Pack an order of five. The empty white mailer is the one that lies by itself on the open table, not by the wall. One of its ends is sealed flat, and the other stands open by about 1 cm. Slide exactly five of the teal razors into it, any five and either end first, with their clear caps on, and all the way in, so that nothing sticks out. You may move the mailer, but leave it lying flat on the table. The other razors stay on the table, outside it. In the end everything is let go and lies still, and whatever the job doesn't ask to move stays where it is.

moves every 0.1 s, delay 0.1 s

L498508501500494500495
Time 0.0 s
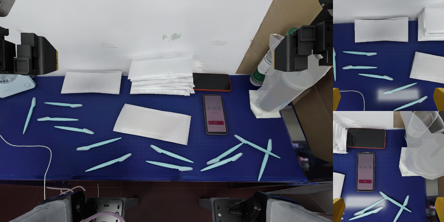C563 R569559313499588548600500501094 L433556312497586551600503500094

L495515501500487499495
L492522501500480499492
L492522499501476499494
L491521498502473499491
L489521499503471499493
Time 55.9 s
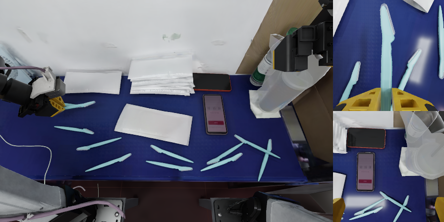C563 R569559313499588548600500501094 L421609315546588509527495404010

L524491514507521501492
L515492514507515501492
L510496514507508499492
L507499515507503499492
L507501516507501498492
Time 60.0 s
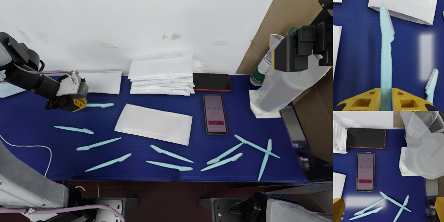C563 R569559313499588548600500501094 L432616322550586503504502400010

L502520498500503499492
L503522497499503499492
L503519497498503499492
L503516497499503499492
L502515498499503499492
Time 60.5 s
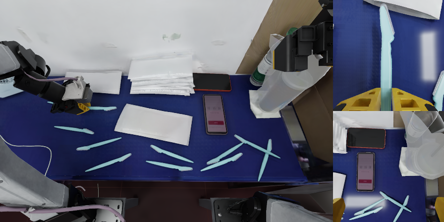C563 R569559313499588548600500501094 L433621322550587504502503400010

L503515497499503499492
L503513498499503499492
L504512497498503498492
L504512498498503498492
L504512498498503498492
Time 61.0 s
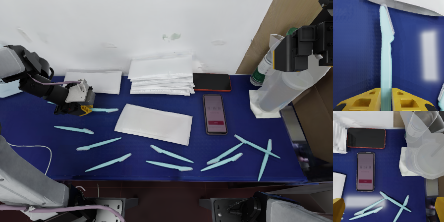C563 R569559313499588548600500501094 L433624322550586504501504400010

L503510498499503499492
L502508497
L501507497498501499492
L500506497497500499492
L500506498
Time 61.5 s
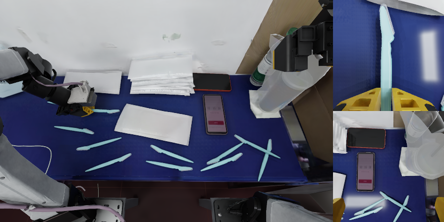C563 R569559313499588548600500501094 L434626322551586503500504400010

L500506499
L500506499
L500506499
L500506499
L500505499
L499502500
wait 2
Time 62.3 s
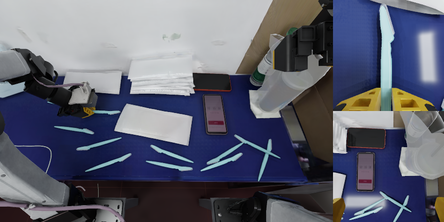C563 R569559313499588548600500501094 L434627321551586501500502400010

hold
L502501501
L505501502501501500492
L508502501501502499492
L510502500
L508502499499502499492
L508501498
L508501499499502499492
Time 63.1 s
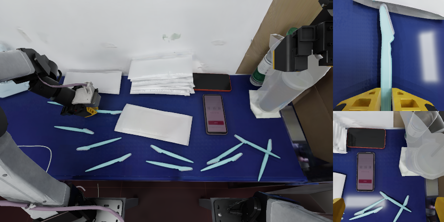C563 R569559313499588548600500501094 L437628322552586501497503400010

L509501499
L508501499500501498492
L505501498
L503501498
L502501497
